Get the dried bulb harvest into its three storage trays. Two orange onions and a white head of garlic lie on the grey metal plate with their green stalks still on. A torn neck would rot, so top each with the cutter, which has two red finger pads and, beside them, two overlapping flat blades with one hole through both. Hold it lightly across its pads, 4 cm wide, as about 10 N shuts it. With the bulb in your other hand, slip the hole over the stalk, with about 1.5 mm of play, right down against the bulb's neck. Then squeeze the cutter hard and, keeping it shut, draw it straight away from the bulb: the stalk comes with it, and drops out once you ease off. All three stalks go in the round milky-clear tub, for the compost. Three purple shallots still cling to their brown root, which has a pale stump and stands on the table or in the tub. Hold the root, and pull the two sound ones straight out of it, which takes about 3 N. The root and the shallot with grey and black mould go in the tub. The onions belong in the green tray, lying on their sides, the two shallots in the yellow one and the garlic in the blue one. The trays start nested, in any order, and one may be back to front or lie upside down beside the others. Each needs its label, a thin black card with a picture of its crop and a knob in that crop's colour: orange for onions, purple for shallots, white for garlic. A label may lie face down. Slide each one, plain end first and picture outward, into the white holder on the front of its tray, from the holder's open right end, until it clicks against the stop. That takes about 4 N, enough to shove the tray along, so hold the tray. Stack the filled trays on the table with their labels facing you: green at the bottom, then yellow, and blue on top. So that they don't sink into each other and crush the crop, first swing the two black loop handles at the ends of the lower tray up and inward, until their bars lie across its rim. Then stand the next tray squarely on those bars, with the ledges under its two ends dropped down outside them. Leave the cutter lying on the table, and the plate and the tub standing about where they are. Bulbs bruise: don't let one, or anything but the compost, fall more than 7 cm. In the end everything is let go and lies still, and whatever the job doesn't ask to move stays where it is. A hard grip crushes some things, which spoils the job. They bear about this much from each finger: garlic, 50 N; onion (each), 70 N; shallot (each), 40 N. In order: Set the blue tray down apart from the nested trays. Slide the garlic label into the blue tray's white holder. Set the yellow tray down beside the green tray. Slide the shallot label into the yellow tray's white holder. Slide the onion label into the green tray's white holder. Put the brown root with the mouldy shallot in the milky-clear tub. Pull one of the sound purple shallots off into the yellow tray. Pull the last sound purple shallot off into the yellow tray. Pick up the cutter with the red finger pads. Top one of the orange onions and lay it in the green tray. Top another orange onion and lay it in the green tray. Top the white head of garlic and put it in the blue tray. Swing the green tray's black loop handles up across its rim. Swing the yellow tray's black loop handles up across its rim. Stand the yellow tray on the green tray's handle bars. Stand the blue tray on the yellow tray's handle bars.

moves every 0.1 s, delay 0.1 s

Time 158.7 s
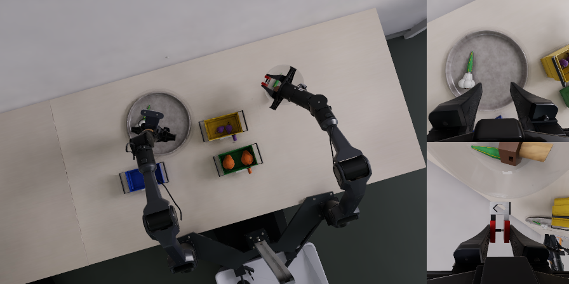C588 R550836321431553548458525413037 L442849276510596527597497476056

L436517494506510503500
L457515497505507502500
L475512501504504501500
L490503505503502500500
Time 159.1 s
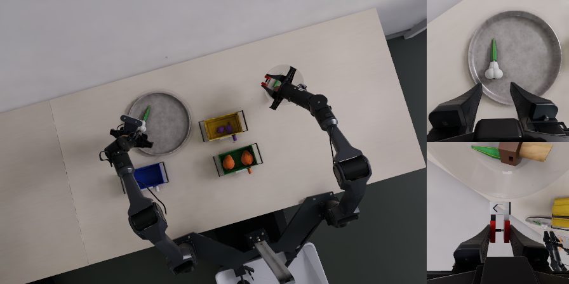C588 R550836321431553548458525413037 L425857272510595529594500467056

L498497507503501499500
L499493506503500499500
L500493505503499499500
L500494505
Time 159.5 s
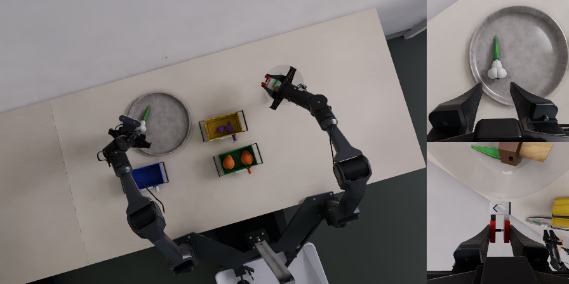C588 R550836321431553548458525413037 L425857273510595530594500466056

L500494504
L500494504
L499495503
L499496502
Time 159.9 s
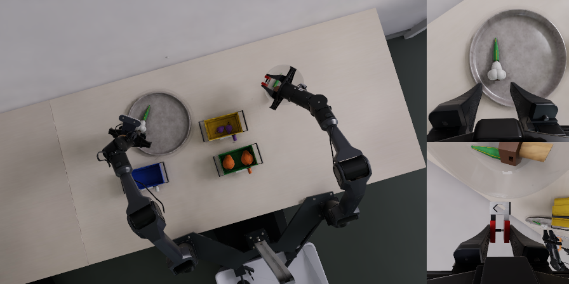C588 R550836321431553548458525413037 L425857274511594531594500466056

L499498500
L499498500
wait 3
L502498502
L505497503499500500500
L506502507498500501500
L507508508
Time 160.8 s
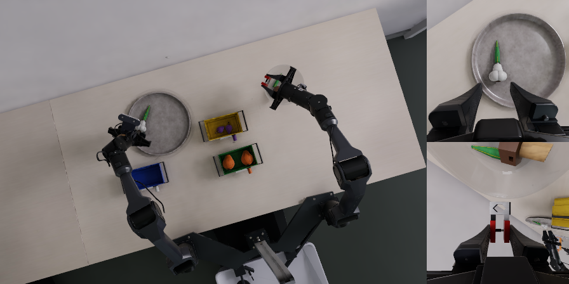C588 R550836321431553548458525413037 L425855276510594533595501467056

L509519508
L509529506497500499500
L506529505
L504526505
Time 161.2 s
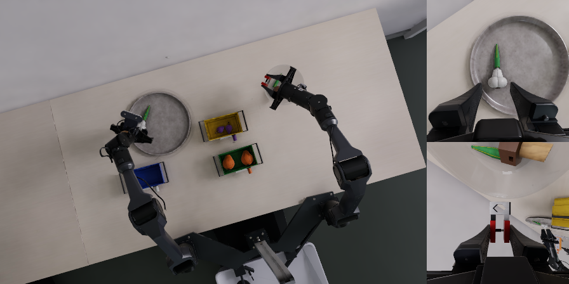C588 R550836321431553548458525413037 L426860278510594532595501467056

L504519504
L504514503
L504509502
L504507501
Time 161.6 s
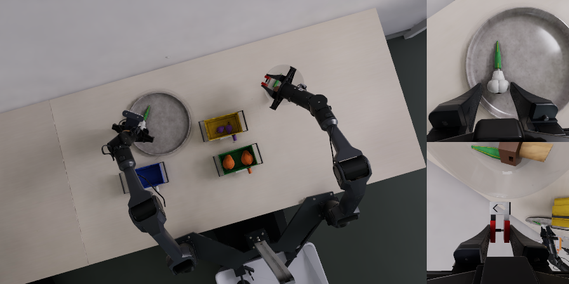C588 R550836321431553548458525413037 L426864279510594531595501468056

L504507501
L505507501
L504506500499500500480
L503503500499500500480
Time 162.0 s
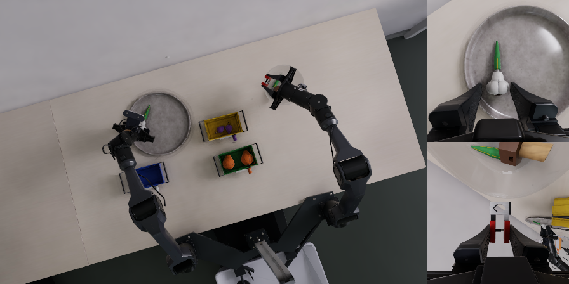C588 R550836321431553548458525413037 L427865279510595531595501467047

L501502500499500500490
L500502499499500500492
L500501499499501500492
L500501498499501500492
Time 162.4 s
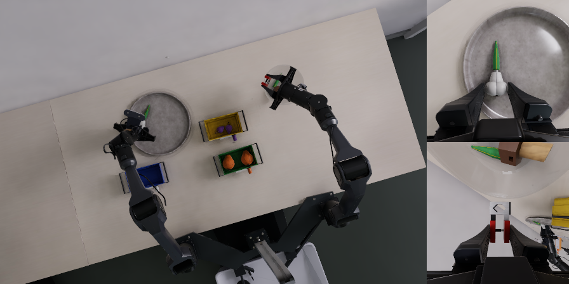C588 R550836321431553548458525413037 L427865280510594531595501468045

R492498495503495500500 L500501498
R484497490506490499500 L500501498
R467493480512480498500 L500495498
R453491471516471498500 L500490498
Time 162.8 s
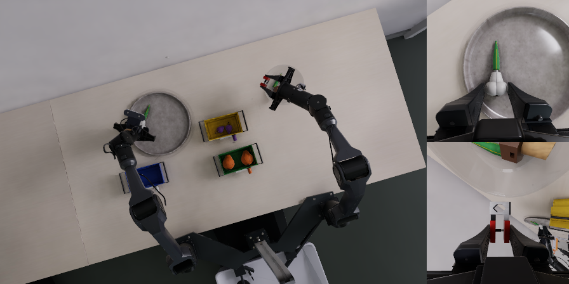C588 R547836319428552546466530411037 L427865280510595531595501468045

R446489463519466498500 L497481499500500503490
R445488459521464499500 L493473501502499507490
R449487456523464500500 L486473506506500517490
R452487454524465502500 L480476511510501525490
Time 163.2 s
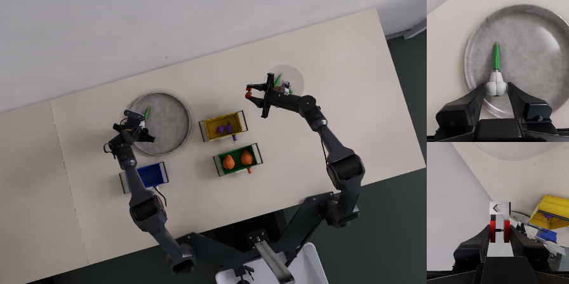C588 R529832307415546526501550414037 L426861279505595530594506467045

R456486452524465504500 L482478517515505531490
R458486451525466505500 L487478520519508532490
R461487454522470506500 L501472524522514530490
R464488457520473507500 L513466528525519528490
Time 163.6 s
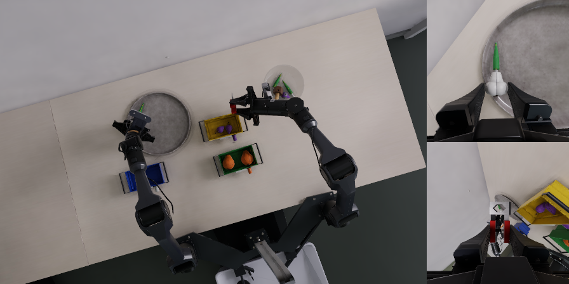C588 R515829292408539503528571436037 L423858283477587544583541462045

R472492470513482506500 L531462528526524523490
R480496481507490504500 L545460526526527518490
R489498491503496502500 L560461519525530512490
R496498497 L570463513524532509490
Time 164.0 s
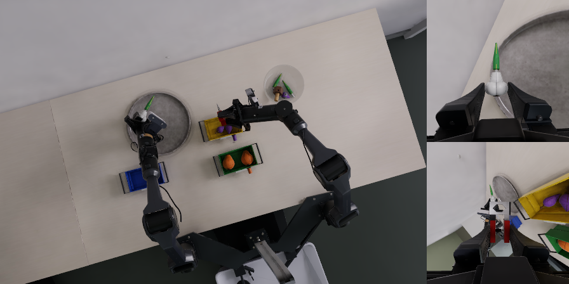C588 R507827284407536492535579449037 L435850290477567570559567455045

R499498500 L578467504521533504490
R500498500 L581470496519533500490
R500498500 L580473487516531496490
R499498500 L578476481513530494490
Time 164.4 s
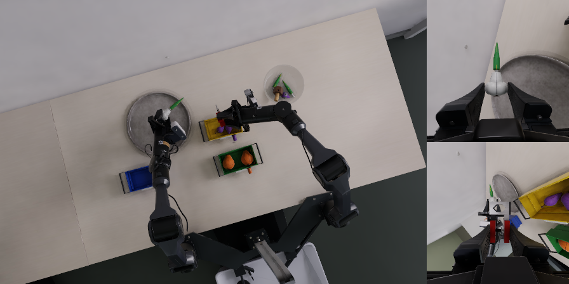C588 R506827284407536492535579449037 L460843290505553585539577450045

L562479482510523494490
L547482484508518495490
L527485490506510496490
L513487495504505497490
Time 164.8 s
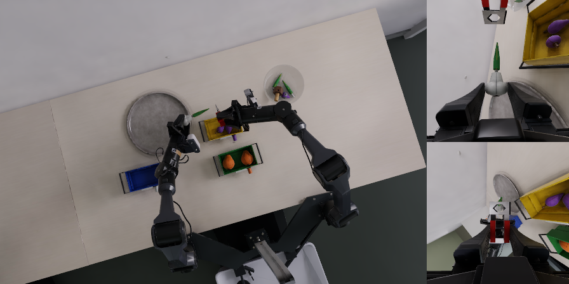C588 R506827284407535492534579450037 L476840284526546585531579448045

L506489498503502497490
L504489499503501498490
L503489499503501498490
L503489499503501498490
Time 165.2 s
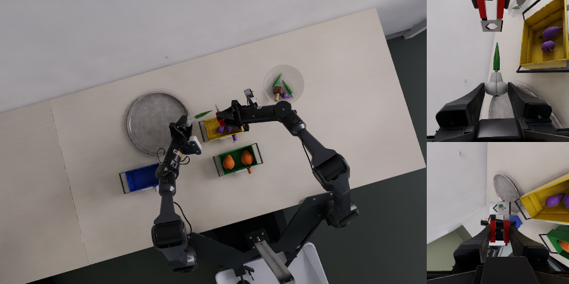C588 R506827284407535492534579450037 L477840284527545585531580448045

L503491500502501498490
L501495500
hold
hold
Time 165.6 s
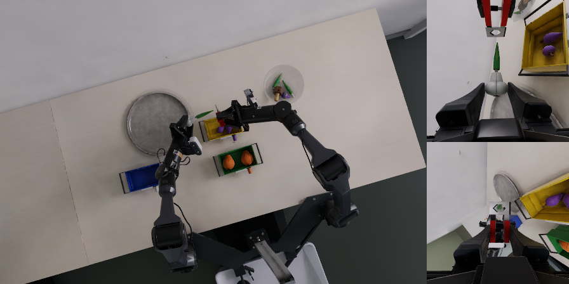C588 R506827284407535492534579450037 L478838284529543585532580449045

hold
hold
R500502502499500502500
R499505504499499503500
R497506504499499503500
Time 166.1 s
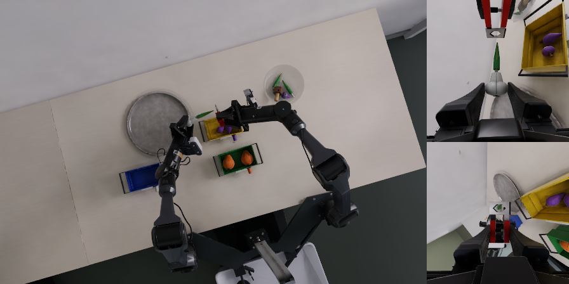C588 R506827284406534491533580449037 L478838284529543585532580449045

R497506504499499503500
R496505503
R497502503
R497501501
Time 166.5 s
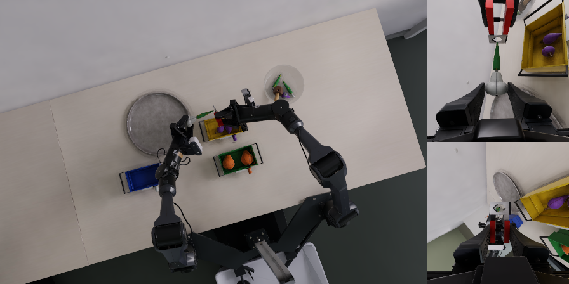C588 R504830284406531490532580449037 L478838284529543585532580449045

R495500499
R496500499
R498500500
hold
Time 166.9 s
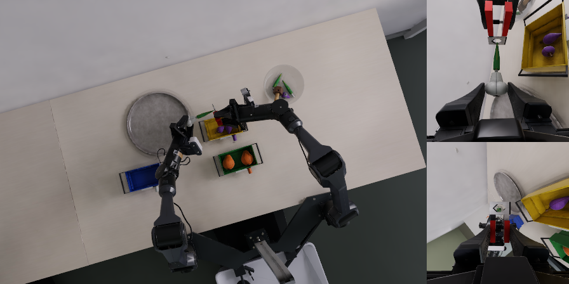C588 R504830285405531490531580449037 L478838284529543585532580449045

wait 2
R496500499499500501500
R494500498
R488501495499499502500
R484501493
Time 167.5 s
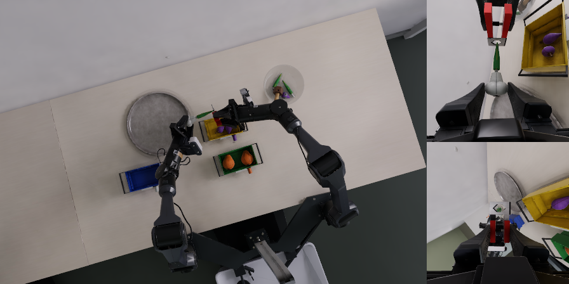C588 R502830284405530489531580448037 L478838284529543585532580449045

R481501492
R480501492
R479501493
R480502494
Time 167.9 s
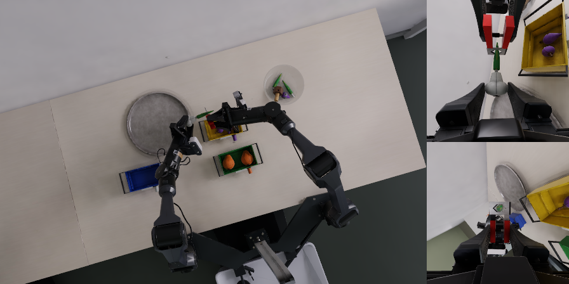C588 R495830281405528488531581449037 L478838284529543585532580449045

R487502497
R488502497
R489501498
R489501498
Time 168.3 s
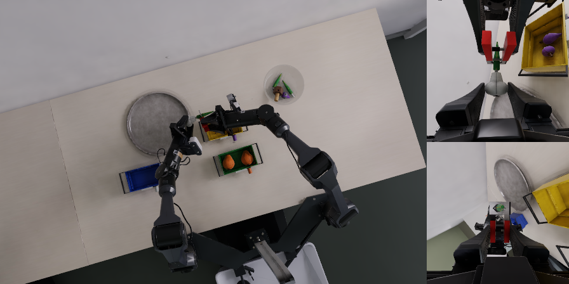C588 R491830279405529488531581449037 L478838284529543585532580449045

R492500498
R493501498
R493501499
R492501499
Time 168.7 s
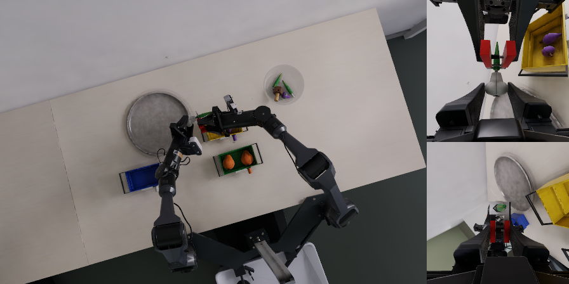C588 R488831278405529488531581449037 L478838284529543585532580449045

R493500499
R494500499
R495501499
R496501500
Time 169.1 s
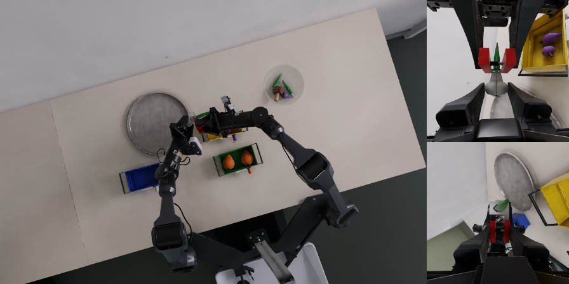C588 R486830277405529488531581449037 L478838284529543585532580449045

R498501501
R499501501499501499464
R499501501499501499464
R499500501499501500478
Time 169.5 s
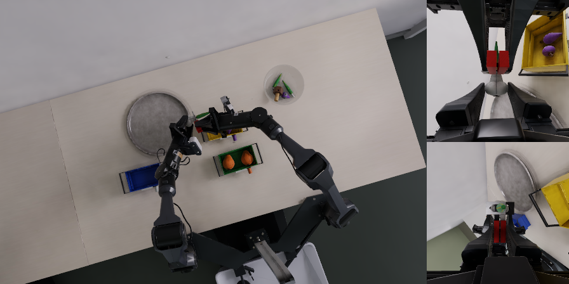C588 R486831277405529489530580449022 L478838284529543585532580449045

R499500500499501500479
R500500500500501500479
hold
hold
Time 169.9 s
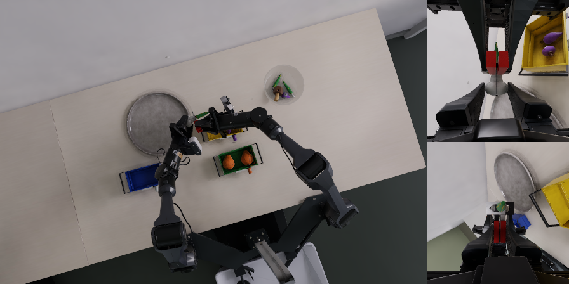C588 R485831277405529489530580449022 L478838284529543585532580449045

hold
hold
hold
hold
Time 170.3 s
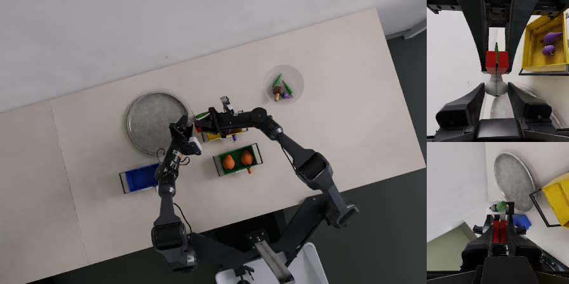C588 R485831277405528489530580448022 L478838284528543585532580449045

hold
R505500502
R509500504
R512500505
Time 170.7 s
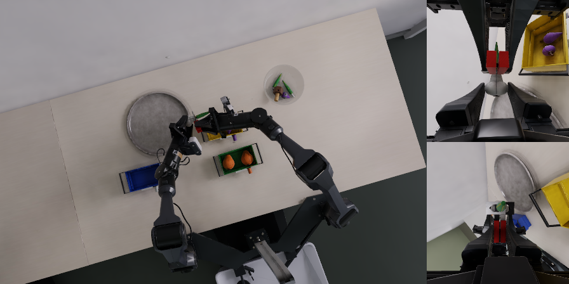C588 R486831277405529490530580449022 L478838284529543585531580449045

R514499506
R515499506
R514499506
R511500505
